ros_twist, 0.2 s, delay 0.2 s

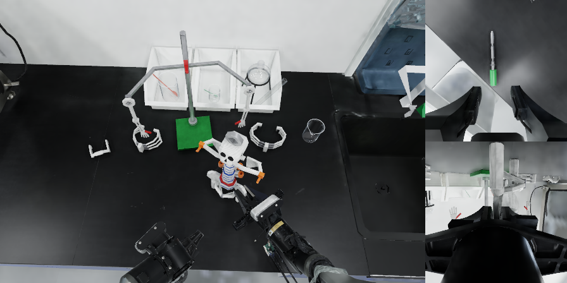R 412 -88 91, 77 60 -20, -62 79 0, 8. L 237 79 65, 10 7 -99, 74 -67 2, 38. Camera 170 -13 839, 47 2 -88, 4 -100 0

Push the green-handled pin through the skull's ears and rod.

right_twist: {linear: {x: 0.000, y: 0.000, z: 0.000}, angular: {x: 0.00, y: 0.00, z: 0.00}}
right_gripper: {position: 0.000}
left_twist: {linear: {x: 0.003, y: 0.000, z: -0.009}, angular: {x: -0.01, y: -0.01, z: 0.00}}
left_gripper: {position: 0.037}
